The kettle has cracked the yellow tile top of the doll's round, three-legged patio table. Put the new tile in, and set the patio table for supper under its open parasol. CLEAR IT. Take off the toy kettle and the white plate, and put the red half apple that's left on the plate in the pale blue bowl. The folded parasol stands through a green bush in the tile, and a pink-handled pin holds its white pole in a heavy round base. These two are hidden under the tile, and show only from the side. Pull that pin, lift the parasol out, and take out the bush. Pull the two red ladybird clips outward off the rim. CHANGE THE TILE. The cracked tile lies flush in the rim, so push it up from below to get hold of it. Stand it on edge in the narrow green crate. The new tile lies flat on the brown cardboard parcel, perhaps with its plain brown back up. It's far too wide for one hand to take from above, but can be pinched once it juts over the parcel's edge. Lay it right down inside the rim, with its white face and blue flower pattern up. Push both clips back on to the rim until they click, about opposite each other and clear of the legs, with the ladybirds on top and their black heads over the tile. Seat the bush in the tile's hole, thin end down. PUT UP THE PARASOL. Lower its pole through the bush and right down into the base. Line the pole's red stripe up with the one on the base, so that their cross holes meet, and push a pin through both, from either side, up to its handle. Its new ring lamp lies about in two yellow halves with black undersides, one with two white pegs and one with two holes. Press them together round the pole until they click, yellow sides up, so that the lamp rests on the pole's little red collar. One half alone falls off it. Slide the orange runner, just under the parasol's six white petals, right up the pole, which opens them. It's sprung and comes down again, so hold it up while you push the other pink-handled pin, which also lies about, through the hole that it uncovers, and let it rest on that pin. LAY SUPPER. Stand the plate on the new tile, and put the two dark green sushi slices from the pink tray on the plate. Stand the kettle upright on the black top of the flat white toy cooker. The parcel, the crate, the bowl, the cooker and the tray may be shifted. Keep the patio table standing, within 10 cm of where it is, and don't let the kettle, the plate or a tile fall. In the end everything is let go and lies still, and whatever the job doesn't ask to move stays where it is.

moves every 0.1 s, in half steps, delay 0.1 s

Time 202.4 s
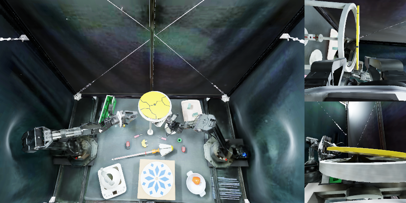C563 R504750367433438540551500586000 L483744352585521548482598488032

R501484496 L513492513
R499486497 L516494513
R501492498 L513496513
R501492498 L514496512
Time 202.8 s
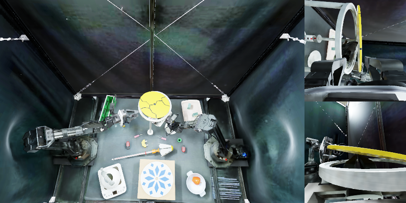C563 R504748367434437539551500586000 L484743354585521548482598489032

R501494498 L513498513
R501496498 L512496511
R501494498 L512496511
R499494497 L514494512
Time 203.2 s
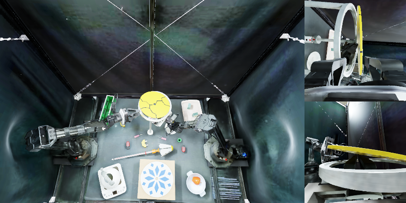C563 R504748367434436539551500586000 L486744355585521548482598489032

L513494513
L514492512
L514494512
L515494510
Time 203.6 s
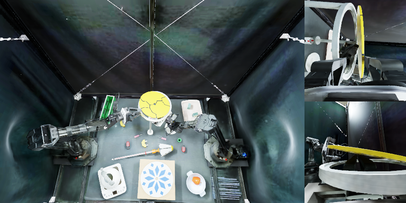C563 R504748367434436539551500586000 L489744357585522548481598489032

L515494510
L515492510
L512494511
L514496512
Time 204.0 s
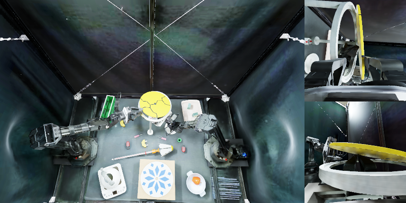C563 R504747367434436539551500586000 L491745358585522548481598489032

L515496510
L512496508
L507494507
L504494505
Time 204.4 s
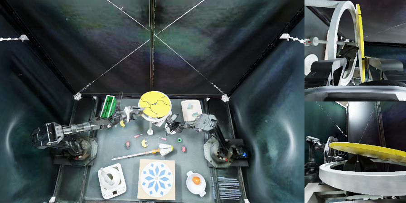C563 R504747367434436539551500586000 L493745359585522548481598489032

L502494504
L502494504
L501494503
L501494503
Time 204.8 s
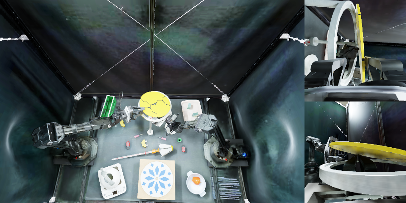C563 R504747367434436539551500586000 L493745359585522548481598489032

L501492503
L501492503
L501492503
L501494503
L501494503
L502494501
L501494503
L501494503
L501492503
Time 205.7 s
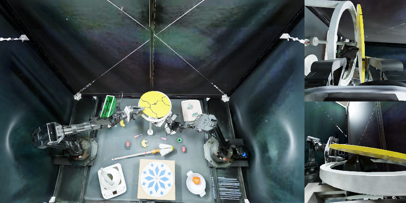C563 R504747366434436539551500586000 L493745360585522548481598489032

L501492503
L501494503
L501492503
L501494503
L501494503
L501494503
L501494503
L501494503
L501494503
L501494503
L502496501
L502496501
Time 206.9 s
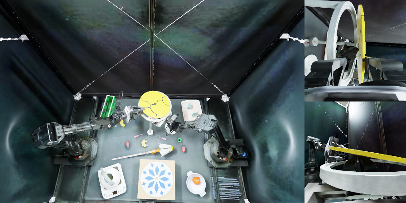C563 R504747366434436539551500586000 L493745360585521548481598489032

L502496501
L502494501502500497467
L502494501501500498467
R501510503499500497500 L503494502501498498482
R499520502498500496500 L504496501
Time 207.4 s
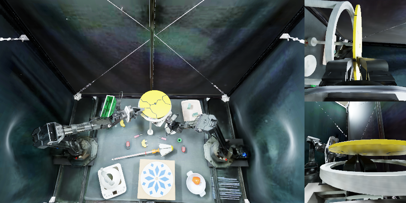C563 R504747366434436539551500586000 L493744360585520549483598489004

R499526504497502493500 L503496499
R498534506496502492500 L504494498
R499534504496502492500 L504494498
R498532503497502493500 L503494495
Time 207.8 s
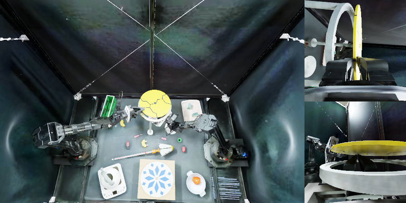C563 R504748367434436539551500586000 L493745361584521549483598489004

R498532503497500493500 L503486495
R499528502497500493500 L501476496502502497496
R499530502497500493500 L501466496
R499536504496500492500 L501454496503502495496
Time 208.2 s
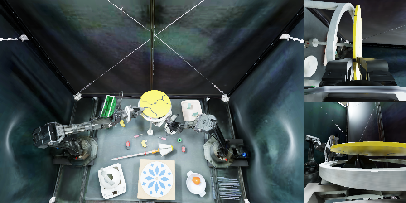C563 R504748367434437540551500586000 L493745361584522549481598488004

R496546499495500489500 L499442497503500495496
R495556497492498487500 L499432497503500495496
R503554492491498484500 L493428500502502497496
R509554489489498483500 L486430503503504499496
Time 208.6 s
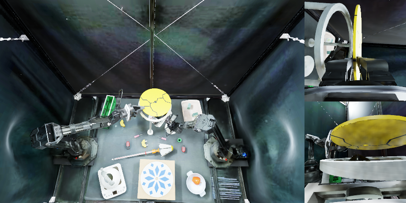C563 R504751366432438540551500586000 L494739361584522549481598489004

R525550483488500482500 L463430516504504508496
R538544479487500479500 L446430527507504514496
R544536477487500479500 L434436531509504518496
R545528475487500479500 L426442528512504522496
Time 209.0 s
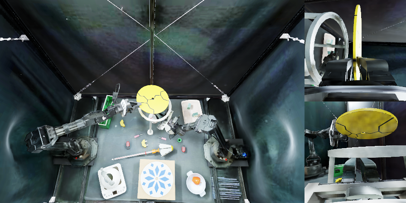C563 R508757363427447543551499586000 L488730364584527546474596492004

R540526476488500482500 L435454522510504521496
R540528476488498482500 L433454521512504522496
R544528477488500482500 L430458518511504524496
R540528479489500483500 L434458516510504521496
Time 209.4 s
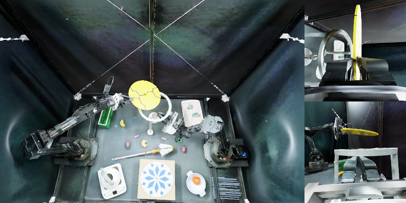C563 R515758359423456546551499586000 L476725369581538546459591497004

R541530474488498482500 L431462514511502524496
R545530475486500481500 L427466509510502528496
R542530477488500482500 L436470510508502524496
R530532472487496479500 L431474510507502529496
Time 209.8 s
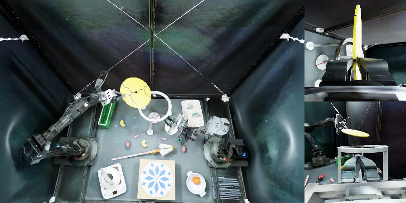C563 R522759355420464548551500586000 L464721372574549546444583502004

R526538464486494474500 L425478508508502534496
R516534472487494479500 L447482503505502525496
R492534466488488478500 L450494503503502528496
R471542457487482472500 L447506501500504533496
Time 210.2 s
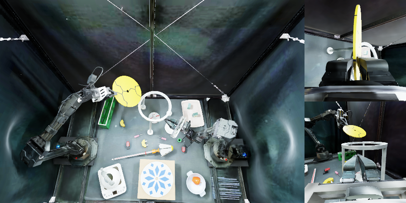C563 R525761350415474547548500587000 L453719374564561547430571504004

R454546443485476468500 L443516498496506538496
R446546437485474468500 L448520499495506537496
R454538453488480475500 L465514498496506528496
R454536453488480475500 L466516497493508529496
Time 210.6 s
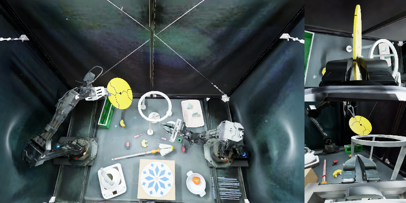C563 R517766341407491536537499593000 L443722374551574544416554506004

R449538447487478472500 L463520497492508531496
R456534454491482474500 L468518498492506526496
R457532450491482474500 L469518496492508526496
R454532443488480471500 L464520496490508529496
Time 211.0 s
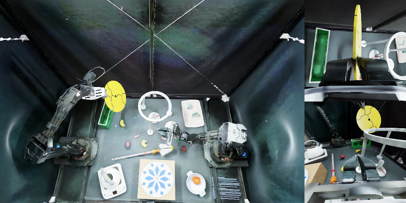C563 R509769333403506526526500597000 L437726373539584538408539508004

R461530450491482474500 L470518495491506525496
R461528447492484473500 L470520495490508527496
R457528442491484470500 L469520492488512528496
R464524450492486473500 L474518492491510525496
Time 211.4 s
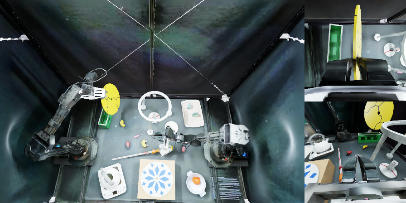C563 R502772324403521515515502599000 L431730372525592531403523511004

R472524455492488476500 L474516492490508527496
R477528463494492477500 L468520491486510529496
R474528459495492475500 L472518491487510527496
R474528456495492475500 L478514493488508521496
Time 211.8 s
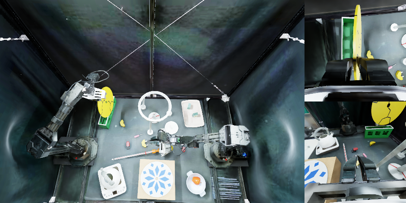C563 R497775316406535507508504600000 L425734371510597523401507515004

R471530447494492470500 L489506495494504513496
R467532435493490464500 L496500495497504505496
R472530441493492467500 L502498497
R476528438496494466500 L502498497
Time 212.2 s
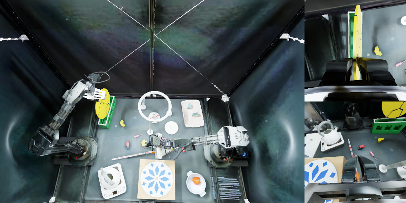C563 R492776306413549500504506600000 L422736371503598519401500517004

R475528436495494463500 L504496498
R478526440497496469500 L505498496
R483526436498496467500 L503496495
R482524430500496464500 L502498497
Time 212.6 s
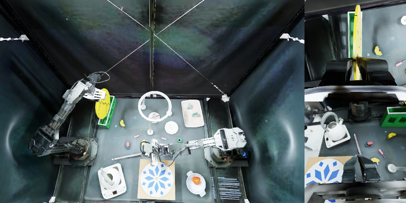C563 R488777295423564496501508600000 L422736371503598519401500517004

R484522437500498467500 L504498498
R487520433502500468500 L502498497
R487520429503500466500 L505498496
R491516441504500472500 L504498498
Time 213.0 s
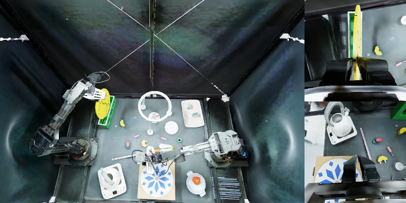C563 R485778283436577495501508600000 L422736371503598518401500517004

R494516443505500474500 L505498496
R496516452506502477500 L503498495
R495516456506502480500 L504496498
R495516463506502484500 L502498497
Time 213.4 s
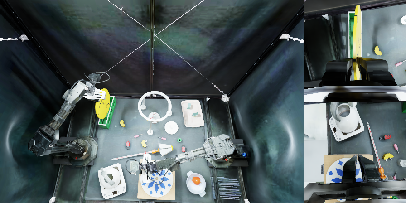C563 R484778273448585497502505600000 L422736371503598518401500517004

R496514471504502486500 L502498497
R497516479505504489500 L503498495
R499516483504504491500 L503498495
R498512484503502492500 L503498495
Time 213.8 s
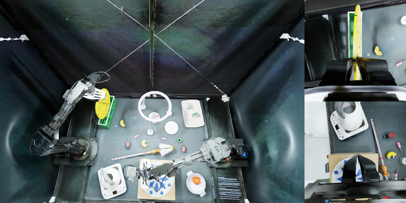C563 R484778268453588499503503600000 L422736371503598518401500517004

R498514484503502492500 L502498497
R498514489503504492500 L505496496
R498514489504502493500 L503498495
R498514489503502495500 L505496496
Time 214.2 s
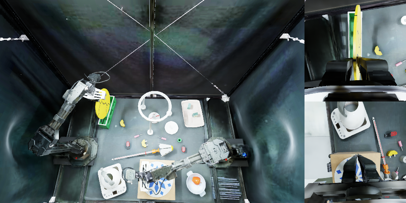C563 R485778265456590500504501600000 L422736371503598518401500517004

R497514493 L503498495
R497514498 L502498497
R497514501 L502498497
R496512502 L505496496
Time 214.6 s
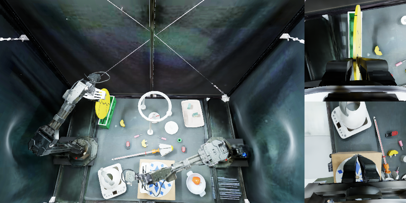C563 R485779264457590501504501600000 L422736371503598518401500517004

R497512501 L505496496
R496514502 L502498497
R496514502 L502498497
R496514502 L503498495
R497516501 L503498495
R496516502 L505498496
R499510502 L503498495
L503498495
L503498495
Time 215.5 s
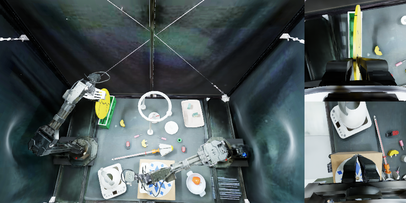C563 R484780264458591502504500600000 L422736371503598518401500517004

L504496498
L502498497
L502498497
L505496496
L505496496
L502498497
L502498497
L502498497
L503498495
L503498495
L502498497
L502498497
R498500499500500500540 L501502496499500502496
R500498500500500500540 L499506497
R498498499500500500540 L495514497
R498498499498500499536 L491522496
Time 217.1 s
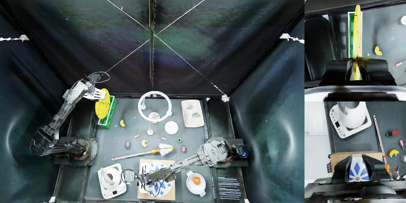C563 R484780264458591502505500600037 L422736371503598519401500517004

R501498498500500500523 L489538498
R500498500500500500510 L488544499
R501502503 L491556499498498499496
R502508504 L493560496
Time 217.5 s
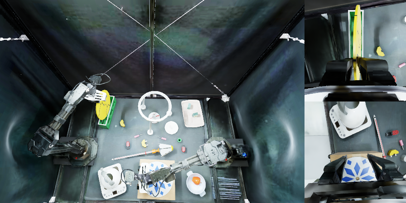C563 R484780264458591502505500600067 L421743372503598518402500517004

R501510503 L496542495
R503514507499500497500 L494538494
R504520508 L496538495
R505522511 L497538493
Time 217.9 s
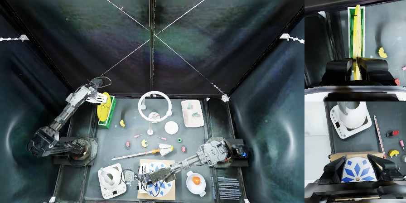C563 R484781264458591502505500600067 L421751372503598518402500517004

R503520509 L496530495
R503516509 L496524495
R503514509 L494520494
R503516509 L494518494
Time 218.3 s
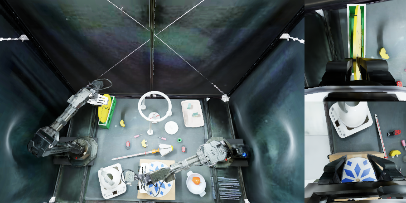C563 R484783264458591502504500600067 L421756372503598518402500518004

R501516510 L495518497
R502514508 L495518497
R502510508 L496516495
R502510508 L496514495
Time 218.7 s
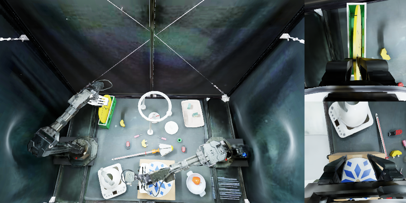C563 R484784264458591502504500600067 L421759372503598518402500518004

R503510507 L494510494
R503510509 L496506495
R503510509 L496504495
R503508509 L495502497
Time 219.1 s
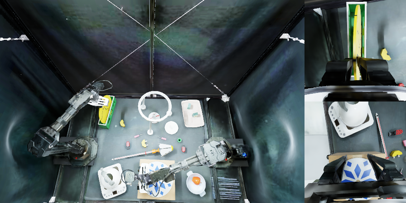C563 R484785264458591501504500600067 L421760371503598518402500517004

R502508508 L495504497
R503510509 L496502495
R504508508 L496504495
R503508509 L496502495
R503506507 L496502495
R502506508 L496502495
R503506507 L496502495
R502506508 L496502495
R502504508 L496502495
R502506508 L496502495
R502506508 L496502495
R503508509 L496502495
R503504507 L496502495
R500502507
R501502506
R501504506
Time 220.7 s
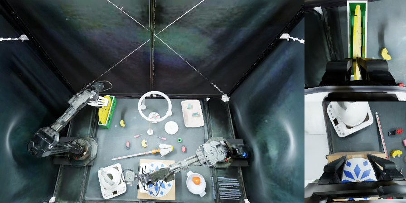C563 R484785264459591502504500600067 L421760371503598518401500517004

R501502506
R501502506
R499502504
R501502503
hold
R499502504 L501502503
R499502504 L502502504502500501496
L503506502
R501502506 L506512502
R499502504 L504516501
L504520501
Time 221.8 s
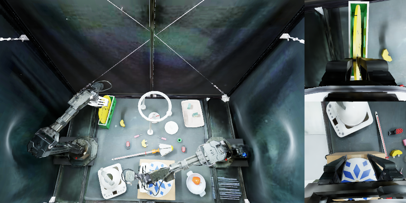C563 R485786265459591502505500600067 L420761371503598519401500516004

L506514499
L506518499
L504520498
L506516499
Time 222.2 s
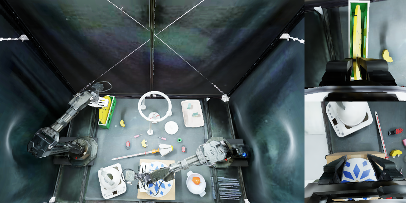C563 R484786265459591502505500600067 L420763371503598519401500515004

L506516499
L500500500500500500496
L500500500
hold
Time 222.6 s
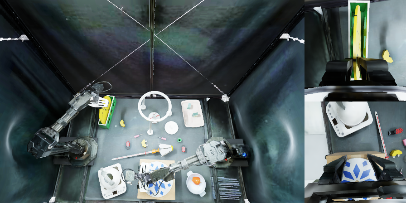C563 R485786265459591502505500600067 L420763372503598520401500515004

hold
R499498497
R498498496
R499502494502498501500
R500506493
R502504494
R502508494
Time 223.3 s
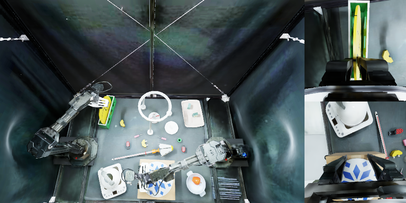C563 R484786265459591502504500600067 L420763372503598520401500515004

R503514495
R503518495
R503516495
R504512493
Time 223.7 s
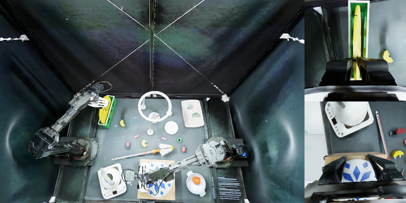C563 R484788265458591502504500600067 L420763372503598520401500515004

R500500500
R500500500500500500500
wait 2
R501500498 L500502500500502500532
R505500496 L500500500499502502532
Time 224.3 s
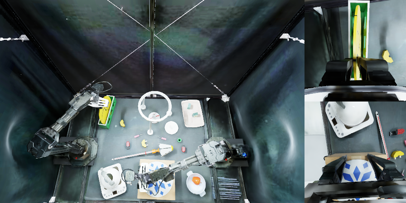C563 R484788265458591502504500600067 L420763372503598519401500515008

R511502498 L501500498499502502523
R520504499
R531504501
R537504498 L504498501
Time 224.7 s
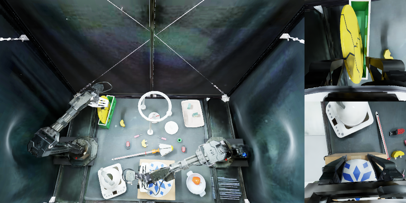C563 R484788265457590502505500600067 L420764371502598518401499515035

R542504494 L503494499
R544500491 L503490499
R546502492 L502478497
R546504492 L504464498
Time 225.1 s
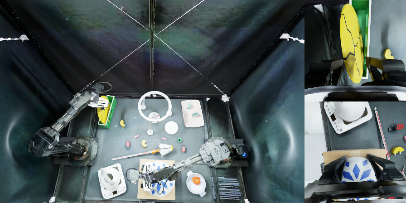C563 R490788266457590502505500600067 L419764371501598517401499515035

R547502490 L505448496
R547502490 L504438493
R545502489 L503442492503502495500
R544502488 L504448493503502495500
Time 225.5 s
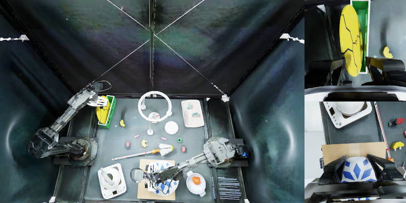C563 R496788265457590502506500600067 L419758370501599517401498516035

R537494488 L505462496
R534488489 L503472499
R522474488 L504482501
R511466491 L504486501
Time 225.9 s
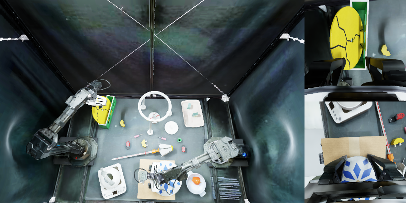C563 R501787265458591502505500600067 L419753369501599516401499516035

R503462492 L504486501
R498468492 L503484502
R497468491 L505486503
R496466492 L504486501
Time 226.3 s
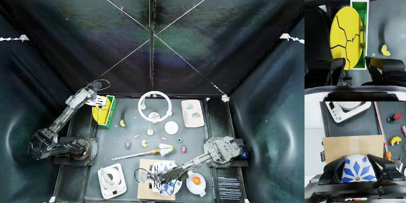C563 R501784265459591503506499600067 L419753369501599517401499516035

R495464489 L506486502
R494464491 L503488502
R496468492 L504488501
R497474493 L506486502
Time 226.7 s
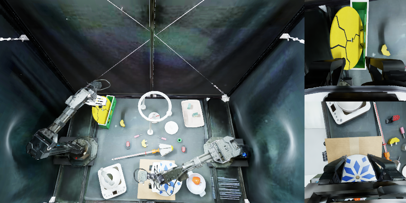C563 R501782265459591503505499600067 L419753369502599517401499516035

R496472495 L503488502
R496474492 L506488502
R497478493 L506488502
R498480496 L506488502
